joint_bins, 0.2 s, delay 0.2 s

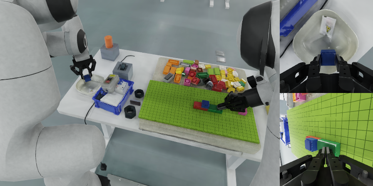R joints 35 27 -52 -132 69 105 -110, 464 -222 44, -1 72 -69, 2 -69 -72, 1. L joints 23 22 1 -125 -1 146 119, 513 476 22, -1 0 -100, -66 75 0, 30. Camera -115 2 679, 65 18 -74, 26 -96 0

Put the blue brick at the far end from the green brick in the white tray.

128 128 128 128 128 128 128 1 128 129 128 128 128 129 128 0
